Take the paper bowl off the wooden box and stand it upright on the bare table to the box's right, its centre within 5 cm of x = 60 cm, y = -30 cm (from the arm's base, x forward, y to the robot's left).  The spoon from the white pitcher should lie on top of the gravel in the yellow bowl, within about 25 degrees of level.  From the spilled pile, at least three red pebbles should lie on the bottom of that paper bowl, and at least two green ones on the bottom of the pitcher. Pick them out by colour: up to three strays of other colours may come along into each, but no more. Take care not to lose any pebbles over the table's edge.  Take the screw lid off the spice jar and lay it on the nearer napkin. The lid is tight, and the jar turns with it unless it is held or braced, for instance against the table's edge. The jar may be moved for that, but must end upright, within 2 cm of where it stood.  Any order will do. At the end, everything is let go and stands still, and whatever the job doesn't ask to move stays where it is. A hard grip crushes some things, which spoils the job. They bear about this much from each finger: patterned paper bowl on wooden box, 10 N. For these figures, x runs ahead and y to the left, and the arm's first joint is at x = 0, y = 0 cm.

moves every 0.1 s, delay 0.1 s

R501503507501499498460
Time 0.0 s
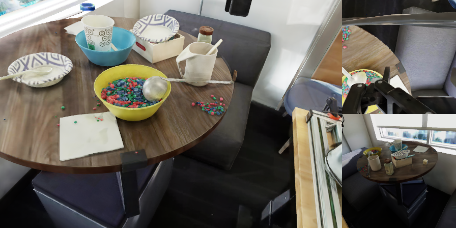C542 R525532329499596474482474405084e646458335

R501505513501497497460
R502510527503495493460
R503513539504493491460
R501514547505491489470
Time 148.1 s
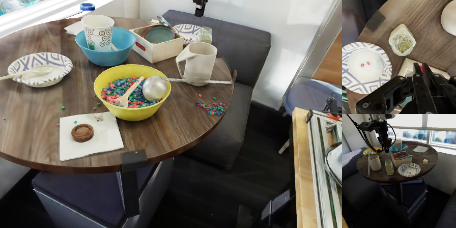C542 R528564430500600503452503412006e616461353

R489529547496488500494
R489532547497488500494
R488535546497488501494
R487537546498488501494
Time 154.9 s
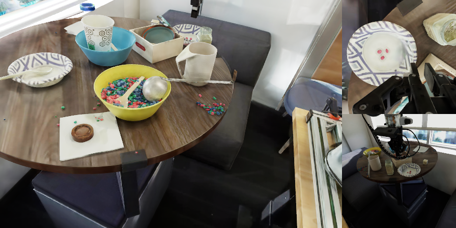C542 R528568443500600499470499405014e608465360

R513486456501504500500
R512491453501503500500
R511494453501503500500
R511497453502503500500
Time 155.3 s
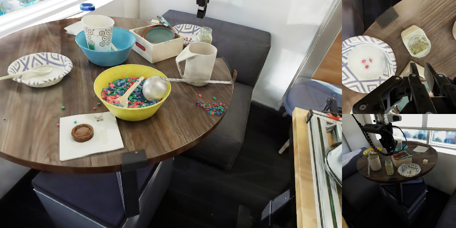C542 R531565429501600498466498406014e616461354

R510499454502504501500
R509500454502504501500
R508500456503503502500
R507500457503503502500
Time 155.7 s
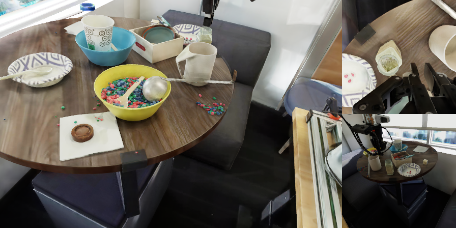C542 R535565414503600497462498408014e624459348

R506499457503503503500
R506499457503504503500
R506499458504504503500
R506499458504504503500
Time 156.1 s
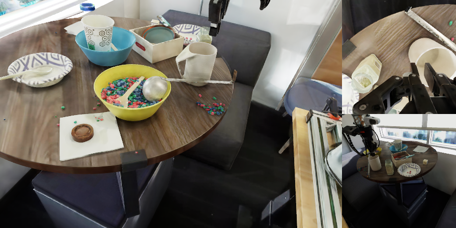C542 R538566399503600497458498409014e632458342

R505500458503504503500
R505504459503504503500
R504508461503504503500
R503517465503504503500
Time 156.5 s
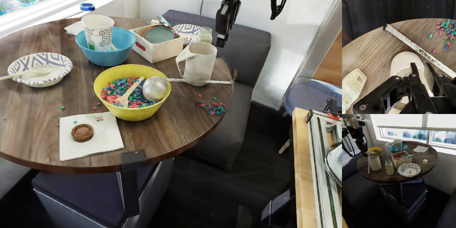C542 R541568386503600498455499411014e639458338

R501524469502504503500
R499533477502505503500
R497538482501505504500
R495540489501504504500
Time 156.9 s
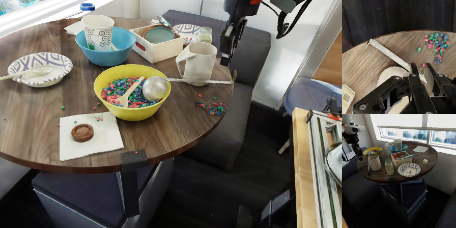C542 R543576377503600499451501413014e641458336

R493538493500504503500
R490534496500503502500
R488529497500503502500
R487524498500502502500
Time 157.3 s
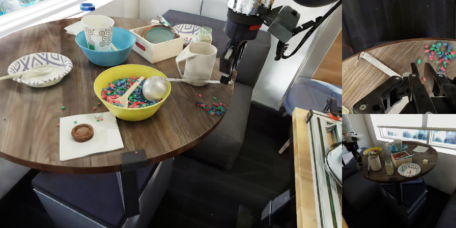C542 R545586374502600500448501414014e638458337

R487520499
R487517500
R487514501500502502500
R487511501
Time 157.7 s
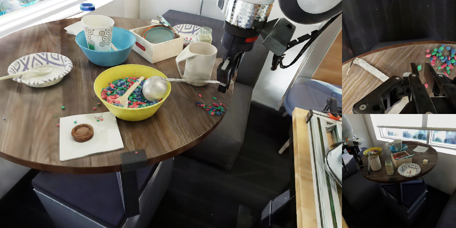C542 R545591374502600500448501415014e634457338

R487511501
R488511501
R488512501
R488509501
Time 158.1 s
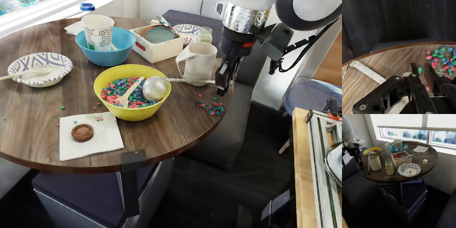C542 R545594373502600500447501415014e632457339

R488507502
R488504502
R488503502
R488502502
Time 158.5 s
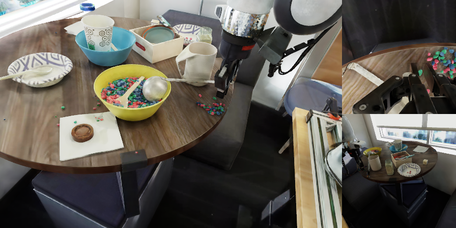C542 R545595373503600500447501415014e631457339

R488502502
R490502502
R492502502
R494501502
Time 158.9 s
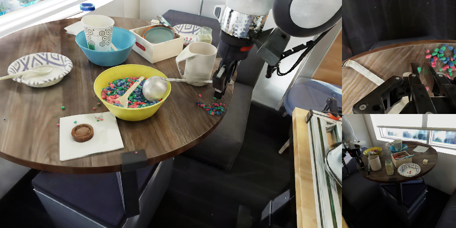C542 R543596373501600501447501415014e630458340

R496500502
R498499502
R500499502
hold
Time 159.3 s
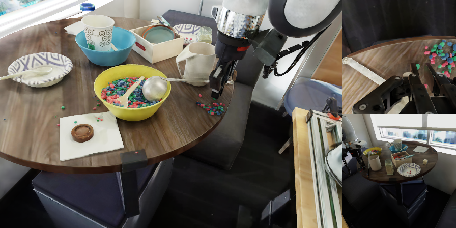C542 R541596374500600500446500416014e628458340

hold
hold
hold
hold
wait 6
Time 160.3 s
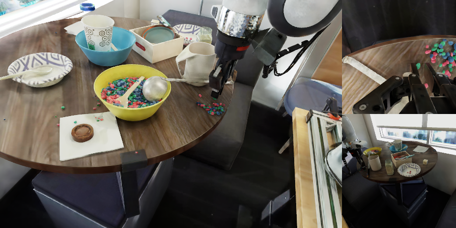C542 R541596374500600500446500416014e628458340

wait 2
R501502499
R501505499
R501506499
R501508499
R501508499
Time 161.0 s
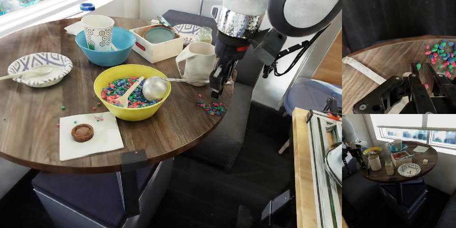C542 R542596374501600500446500416014e628458340

R500509500
R499508500
R498507500
R497506501
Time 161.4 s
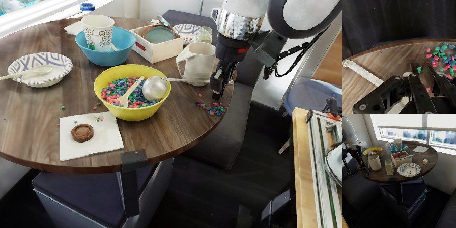C542 R542597374502600500446501416014e628458341

R497506501
R497505501
R498504500
R499502500
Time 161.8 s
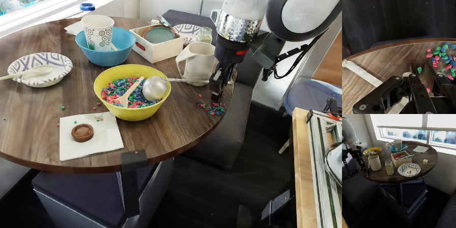C542 R542598374501600500447500416014e626458341

hold
hold
hold
hold
R500499500500500500485
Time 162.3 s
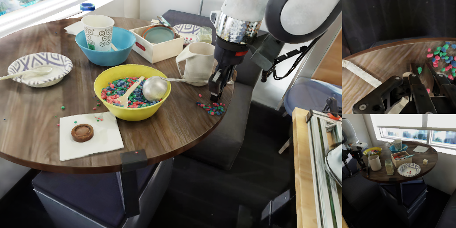C542 R542599374501600500447500415014e626458341

R500499500500500500485
R500499500500500500487
hold
hold
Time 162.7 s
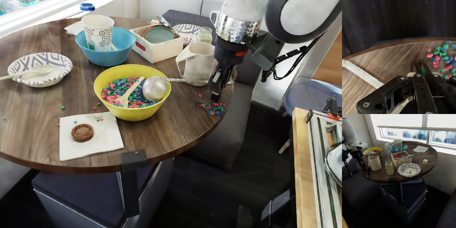C542 R542599374501600500447500415004e627458341

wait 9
R500492501
R499486502500499500496
R498473505500497500496
R498463507499495500496
R497455510499493499496
R497452512499493499496
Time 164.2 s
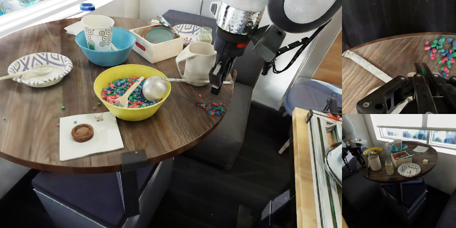C542 R540591375499600501450500414004e631458339

R497452513499492499496
R497454514499492499496
R497455514499492499496
R497456514499492498496
